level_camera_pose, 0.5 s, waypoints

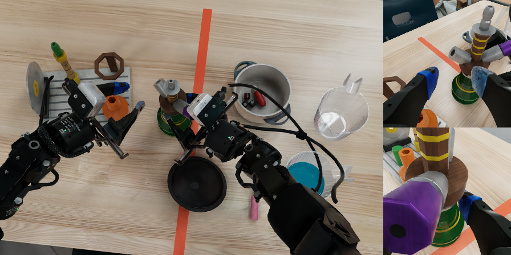R -33 814 308, -74 27 61, 63 0 77, 40. L -99 747 303, 74 25 62, 64 0 -77, 37. Camera 897, 0 95 31, 100 0 0
R492704327426527561563500577040 L475687326574525562564500423037

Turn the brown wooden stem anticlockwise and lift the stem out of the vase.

R492704327426527561563500577025 L485684324589527535537500407038
